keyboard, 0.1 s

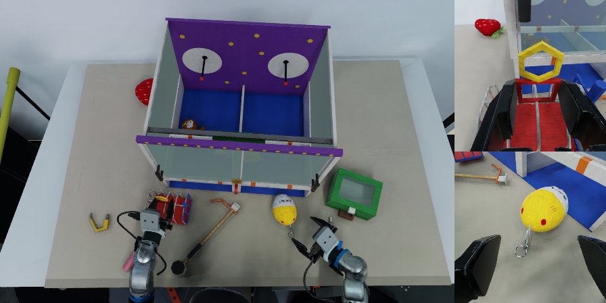R 211 977 160, -62 46 64, 69 -8 72, 82. L -197 933 240, 18 22 96, 98 -2 -18, 39. Camera 1044, -1 92 39, 100 1 0

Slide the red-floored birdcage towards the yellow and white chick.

L> d1 x11
